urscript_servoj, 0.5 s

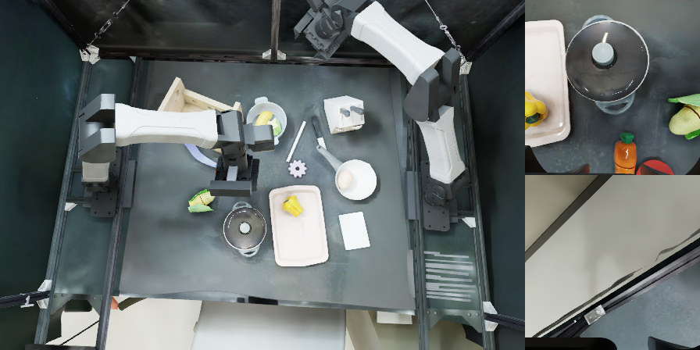R joints -46 135 129 -60 12 78, 400 -91 128, 43 12 -89, -53 -77 -36, 72. L joints 7 117 93 -68 29 100, 17 78 91, -47 -6 -88, -1 100 -6, 55. Camera -185 8 983, 23 1 -97, 4 -100 0
servoj([-0.7982, 2.3632, 2.2515, -1.0385, 0.2083, 1.3619]) # right
rq_move(7) # right
servoj([0.1220, 2.0387, 1.6270, -1.1795, 0.4987, 1.7372]) # left
rq_move(65) # left

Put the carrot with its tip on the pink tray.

rq_move(8) # right
servoj([0.1299, 2.0465, 1.5964, -1.1788, 0.5124, 1.7597]) # left
rq_move(61) # left
